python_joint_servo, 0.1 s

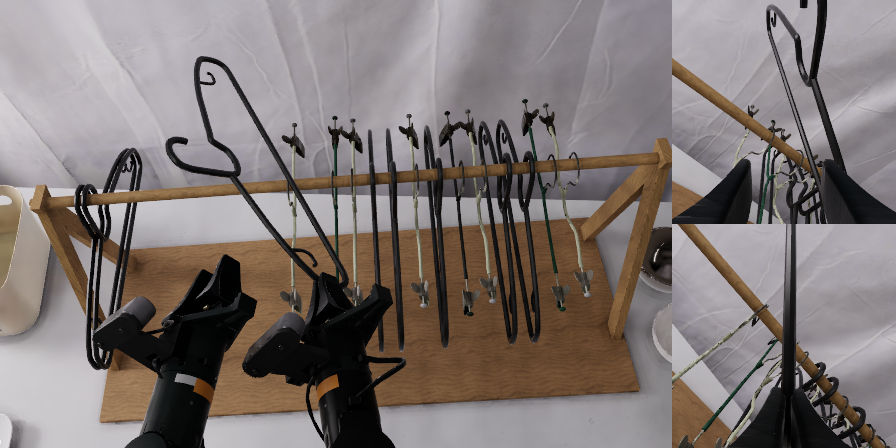R joints 57 107 -106 -72 51 30, 364 97 409, 95 26 -18, 31 -63 71, 4. L joints -30 62 -62 68 29 -114, 354 214 443, 99 -2 -11, 7 -72 69, 37. Camera 10 -1 1075, 55 12 -83, 10 -99 -8
right.servo_j([0.987, 1.870, -1.851, -1.253, 0.892, 0.518])
right.gripper.move(0.004)
left.servo_j([-0.528, 1.082, -1.081, 1.184, 0.499, -1.993])
left.gripper.move(0.037)

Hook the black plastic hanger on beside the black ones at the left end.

right.servo_j([0.979, 1.890, -1.864, -1.254, 0.894, 0.511])
right.gripper.move(0.000)
left.gripper.move(0.036)
